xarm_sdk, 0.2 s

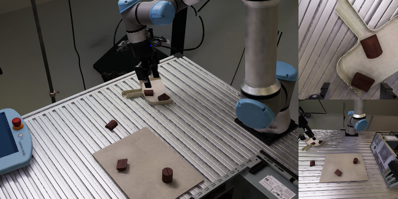R 241 -361 96, -13 26 -96, -89 -46 -1, 66. Camera 931 535 891, -47 -63 -62, -80 60 0
arm.set_servo_cartesian([241.1, -361.0, 96.1, -179.5, 16.9, -62.6])
arm.set_gripper_position(671)

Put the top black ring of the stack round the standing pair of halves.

arm.set_servo_cartesian([171.5, -454.7, 101.4, -179.7, 5.7, -72.9])
arm.set_gripper_position(673)
